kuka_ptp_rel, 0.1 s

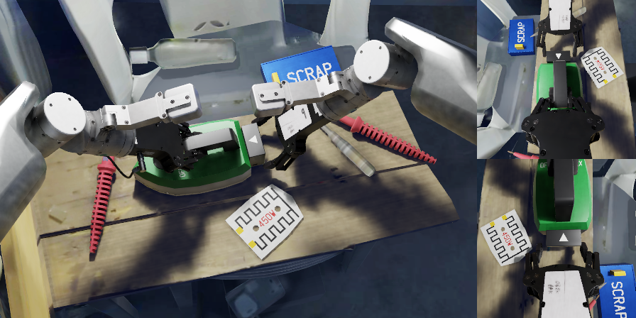R joints 78 34 -106 -66 50 6 50, 486 -63 101, -1 65 -76, 100 1 0, 69. L joints -92 33 121 -71 -66 1 -47, 487 53 151, 2 -70 -71, -100 -2 0, 22. Camera 124 68 1119, 32 -7 -95, -22 -97 0

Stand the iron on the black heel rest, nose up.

R: PTP_REL {A1 0.29, A2 1.15, A3 0.06, A4 -0.86, A5 0.03, A6 0.01, A7 -0.17}
R: GRIP(69.7)
L: GRIP(0.0)
